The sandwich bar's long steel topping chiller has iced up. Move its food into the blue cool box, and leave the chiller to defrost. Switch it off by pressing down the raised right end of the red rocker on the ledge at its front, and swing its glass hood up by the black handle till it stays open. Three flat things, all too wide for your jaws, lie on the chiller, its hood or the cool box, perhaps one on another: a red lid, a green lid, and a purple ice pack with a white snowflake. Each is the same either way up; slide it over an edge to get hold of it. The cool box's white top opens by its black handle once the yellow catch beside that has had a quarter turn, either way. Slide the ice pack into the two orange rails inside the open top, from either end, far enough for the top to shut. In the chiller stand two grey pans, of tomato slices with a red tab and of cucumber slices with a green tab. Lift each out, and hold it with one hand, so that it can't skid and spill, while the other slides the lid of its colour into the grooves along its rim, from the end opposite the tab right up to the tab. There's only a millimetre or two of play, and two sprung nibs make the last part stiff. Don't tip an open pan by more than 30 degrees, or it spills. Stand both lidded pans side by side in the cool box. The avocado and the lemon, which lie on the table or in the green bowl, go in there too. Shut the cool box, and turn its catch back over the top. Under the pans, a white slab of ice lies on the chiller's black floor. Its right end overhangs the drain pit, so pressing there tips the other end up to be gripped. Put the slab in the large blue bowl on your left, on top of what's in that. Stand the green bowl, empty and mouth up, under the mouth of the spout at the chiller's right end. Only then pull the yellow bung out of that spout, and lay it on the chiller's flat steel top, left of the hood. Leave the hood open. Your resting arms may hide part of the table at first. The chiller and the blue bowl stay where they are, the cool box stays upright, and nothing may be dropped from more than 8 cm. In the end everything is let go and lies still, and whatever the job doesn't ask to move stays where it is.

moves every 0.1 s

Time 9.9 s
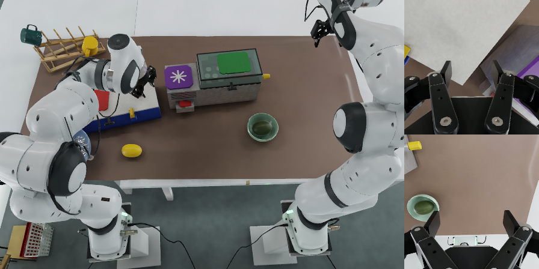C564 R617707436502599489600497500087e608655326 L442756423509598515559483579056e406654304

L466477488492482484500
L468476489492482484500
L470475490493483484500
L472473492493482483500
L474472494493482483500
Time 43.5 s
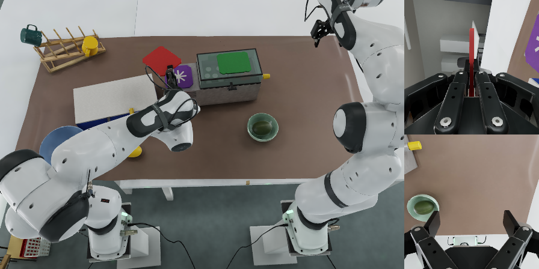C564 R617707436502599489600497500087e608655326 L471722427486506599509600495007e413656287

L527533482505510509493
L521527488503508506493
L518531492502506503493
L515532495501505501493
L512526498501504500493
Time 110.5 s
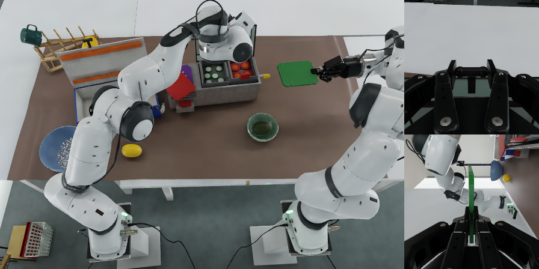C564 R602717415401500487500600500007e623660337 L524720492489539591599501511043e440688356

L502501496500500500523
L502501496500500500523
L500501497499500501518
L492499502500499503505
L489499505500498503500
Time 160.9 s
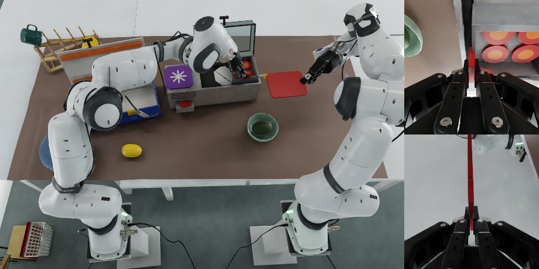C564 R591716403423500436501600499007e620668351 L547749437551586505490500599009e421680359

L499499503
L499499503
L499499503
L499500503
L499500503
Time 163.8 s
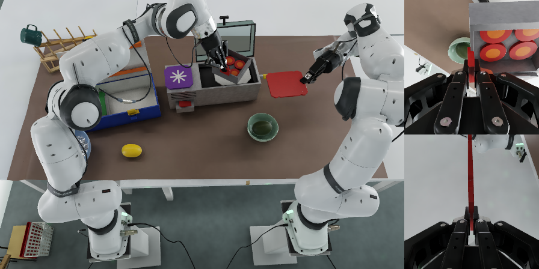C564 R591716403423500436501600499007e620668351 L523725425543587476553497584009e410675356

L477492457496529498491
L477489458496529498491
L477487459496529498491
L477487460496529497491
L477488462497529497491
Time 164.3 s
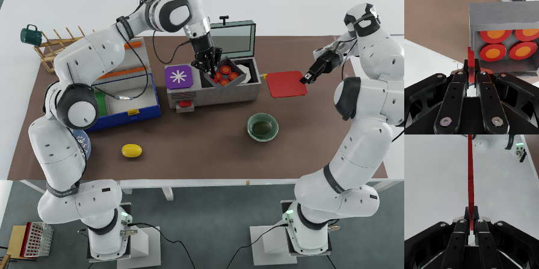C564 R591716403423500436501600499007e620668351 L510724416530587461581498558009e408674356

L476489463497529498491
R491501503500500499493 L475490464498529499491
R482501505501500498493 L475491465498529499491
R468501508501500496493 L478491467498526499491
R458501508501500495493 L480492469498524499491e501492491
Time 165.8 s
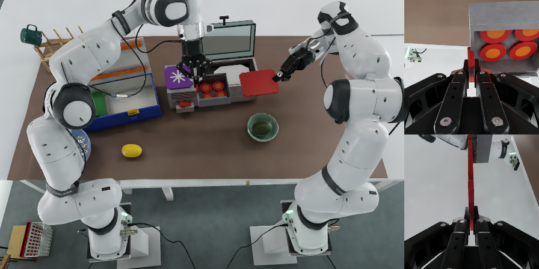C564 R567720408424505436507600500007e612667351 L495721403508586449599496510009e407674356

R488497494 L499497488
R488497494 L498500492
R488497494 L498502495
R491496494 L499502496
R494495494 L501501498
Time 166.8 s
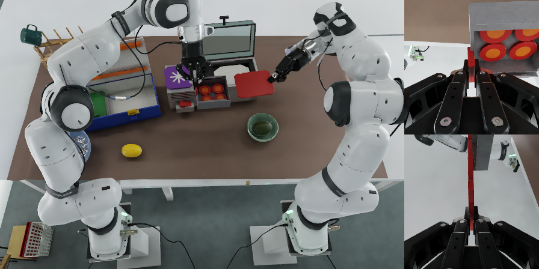C564 R562719407423506436507600501007e611665349 L495720401507586449600497509009e406673354

L502500501
R503502501
R502502501
R501502501
R501502501
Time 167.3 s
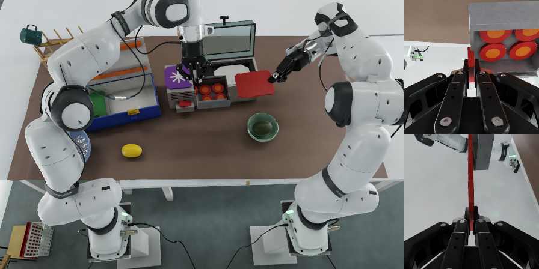C564 R563719406423506437507600501007e611665348 L495720401507586449600497509009e406673354

R500502502
R501502502
R501502502
R501502502
R501502502
R501502502
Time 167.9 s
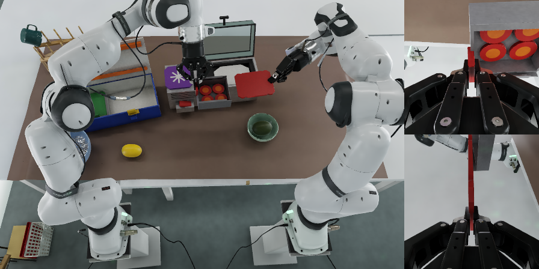C564 R563719406423506437507600500007e611665348 L495720401507586449600497509009e407673354

R501501502
hold
hold
hold
hold
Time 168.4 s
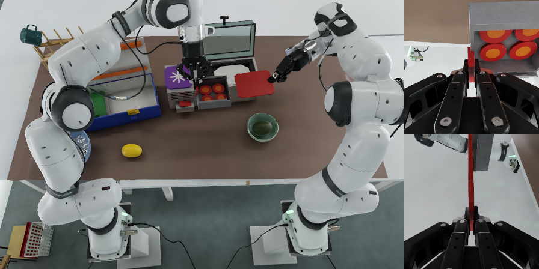C564 R563719407423506437507600500007e611665349 L495720401507586449600497509009e407673354

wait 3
R501500498
R501500498
R495500497
R490501497499499500493
R484501497
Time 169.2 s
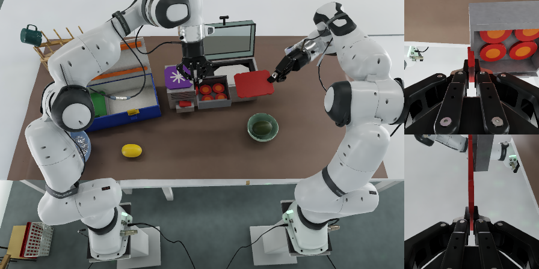C564 R562719407423506436507600501007e611665349 L495720401507586449600497509009e407673354

R480502497498500500493
R477502498
R476503499497501499493
R480502501497502499493
R485500501498503500493
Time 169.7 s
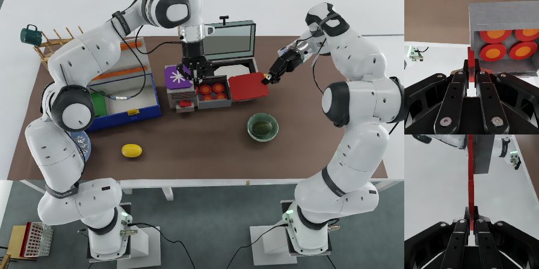C564 R557720405426506433508600500007e610666349 L495720401507586449600497509009e407673354

R490499503498504500493
R492499503499504501493
R492501503499504500493
R492504503499504500493
R493507501499504500493
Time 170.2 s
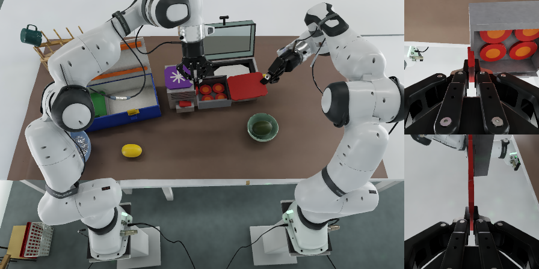C564 R556720406426506434508600500007e609666350 L495720401507586449600497509009e407673354

R493509500499503500493
R494510500499503500493
R494510499
R494509499
R495508499
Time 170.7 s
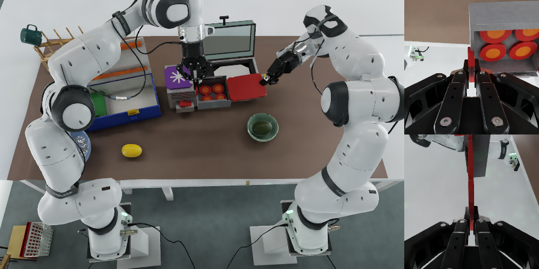C564 R556722406425505434509600498007e609666350 L495720401507586449600498509009e407673354

R495507499
R495507500
R491507499
R488506499
R486505498
R486503497
R489502497 L502499501
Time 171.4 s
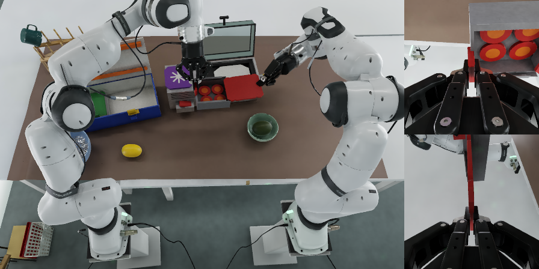C564 R553724406424504435508600498007e609666350 L494720400506586449600498509009e407673354

R488502497 L503499502
R488502497 L503499502
R489502497 L503499502
R488502496 L502500501
R488502496 L502500501
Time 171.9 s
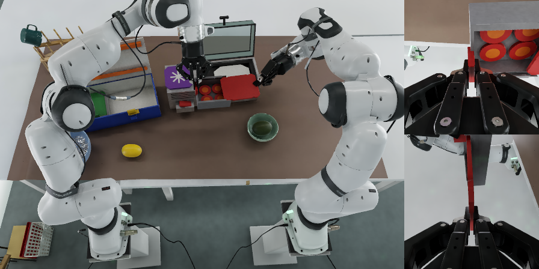C564 R549724406424504435507600498007e608666350 L495720401507586449600498509009e407673354

R488502496
R491502496
R493502496
R495502496
R496502497
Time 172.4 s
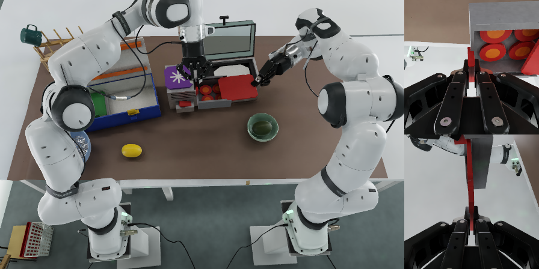C564 R548724406424504435506600498007e607666350 L495720401507586449600497509009e407673354

R496502497
R497502497
R498502497
R499502498
R500502499
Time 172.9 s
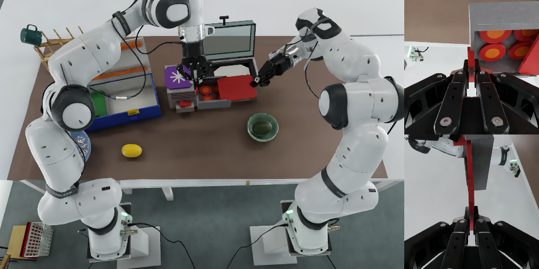C564 R547723405423505436508600499007e607665348 L495720401507586449600497509009e407673354

R500503499
R500503500
R500503500
R500503500
R500503500
R501503500
R501502500
R501502500
R497502499499499503493
R492501499499499505493
R487501498499499507493
R483500499499499508493
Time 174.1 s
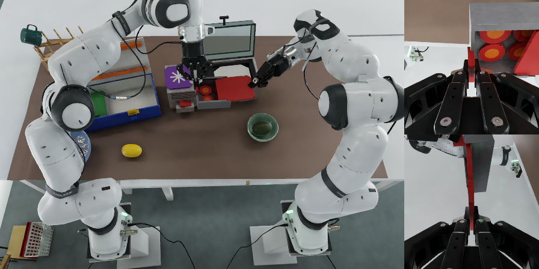C564 R544724404423504436507600498007e606665348 L495720401507586449600497509009e406673354

R481500500499500507493
R480500501500500506493
R480499501500500505493
R480499501500500504493
R480499501500500504493
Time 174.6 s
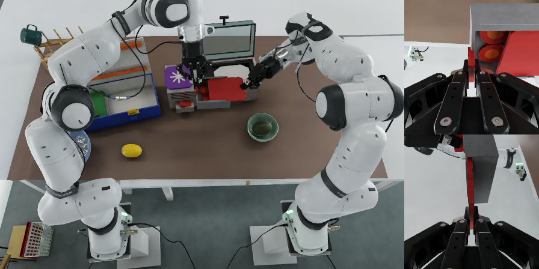C564 R537724403424501435504600497007e605665349 L495720401507586449600497509009e406673354

R480499501500500504493
R486498502500500503517
R493498503500501503517
R498498504500501503517
R502494504499500504505 L499501498
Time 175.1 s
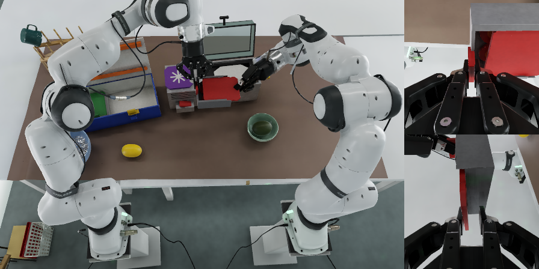C564 R532726402424502436504600498024e603665349 L495720401508586449599497509009e406673354

R504492505499500504500 L499501498
R504492505499500504500 L499501498
R504492505499500504500 L499501498
R504492505499500504500 L499501498
R504492505500500504500 L499501498
R504493505500500503500 L499501498
R503494504 L499501498
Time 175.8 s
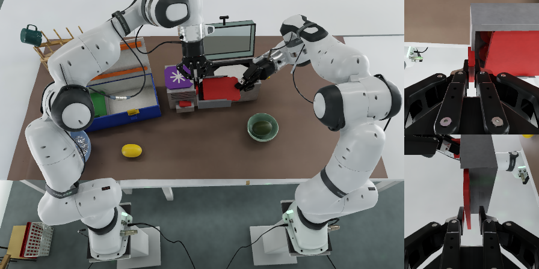C564 R532724403423499436501600497024e604666349 L496720401508586449600497509009e406673354

R509496503 L498501498
R516498503 L498501498
R522500502 L498501499
R526502502 L498501499
R520504500 L498501499
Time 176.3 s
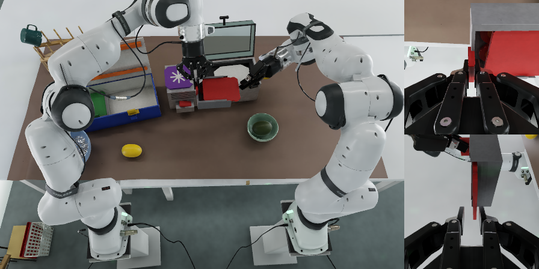C564 R538722405422496437499600496024e605666350 L495720401507586449600497509009e407673354

R512505498
R505506495502497497500
R502506494502497497500
R502506493502497497476
R502506493502497497476
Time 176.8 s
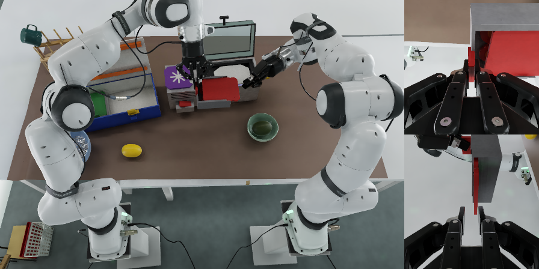C564 R540722406422496438498600496022e606666350 L495720401507586449600497509009e406673354

R501505494502497497478
R500503495501498498495
R499502497
R499501498
hold
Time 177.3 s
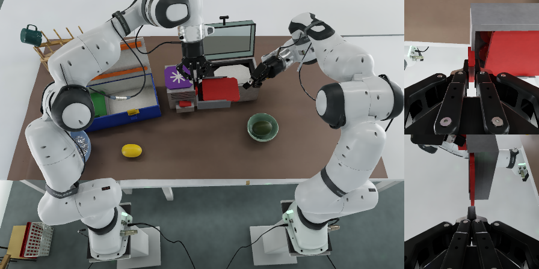C564 R540724404424498436500600497000e606666350 L495720401507586449600497509009e406673354

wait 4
R496500500
R493500499
R490500499
R487500499
R485500500
R485499501
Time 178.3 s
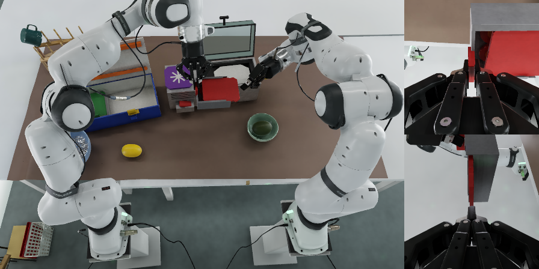C564 R538724403425499434501600497000e605666350 L495720401507586449600498509009e407673354

R485499501
R485498502
R488497503
R487496503499503501500
R486496503499503501500
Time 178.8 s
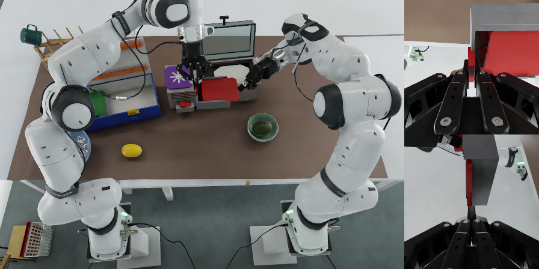C564 R535725403425500434501600498000e604666350 L495720401507586449600498509009e407673354

R485496503499503501500
R483495503499503501500
R481495502499503501500 L502500500
R480495502499503501500 L503500500
R482495503499504501500 L504500500
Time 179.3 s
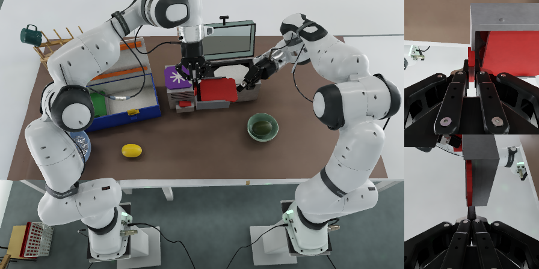C564 R534725402426501433502600499000e603666350 L494720401506586449600498509009e406672354

R484494504498504501500 L504499501
R487494504498504501500 L503499501
R489493505498504501500 L502499500
R491493505498504501500
R493494504498504501500
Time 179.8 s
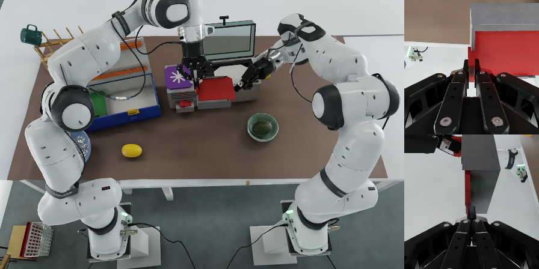C564 R531725403425500434501600499000e603666350 L495720401507586449599497510009e406672354

R494495503498503500500
R495497502498503500500
R496498500
R497498499
R498498499 L502500500
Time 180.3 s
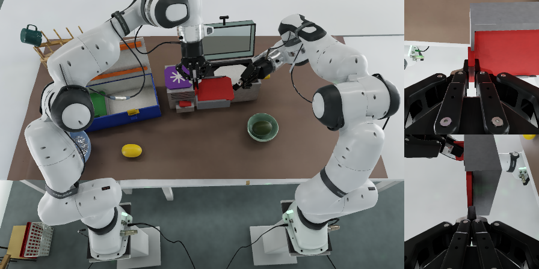C564 R530724403423499436501600497000e603666350 L494720401507586449600498510009e406672354

R498498499 L503500500
R499498499 L503500500
R499498499 L503500500
R499498499 L503500501
R499498499 L503501501
R499498499 L503501501
R499498500 L503501501
R499498500 L503501501
R499498500 L503501501
R499498500 L503501501
R510499501 L503501501
R521499501 L503501501
R535498502501500498500 L503501501
R548496502503501495500
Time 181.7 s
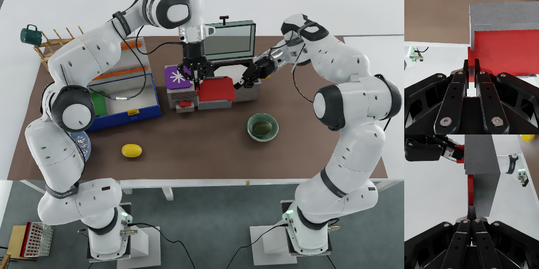C564 R533724405422499438501600498000e604665348 L496720400507586449600497508009e407672354

R557493500505502488500 L497501502
R563493496508502480500 L495501504
R563492492510503475500 L494501504
R561492490511503473500 L495500504
R560493490511504472500 L496500503
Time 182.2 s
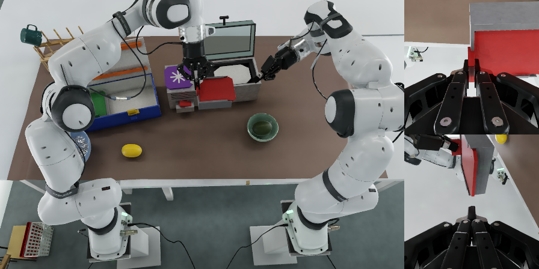C564 R551718408419522445523597506000e608660338 L496720401507586449600497509009e407672354

R560496490511504472500 L497500501
R560498492511505472500
R561499493510505472500
R562499493510505472500 L492495499500496501491
R562499493509505471500 L485491500500491501491
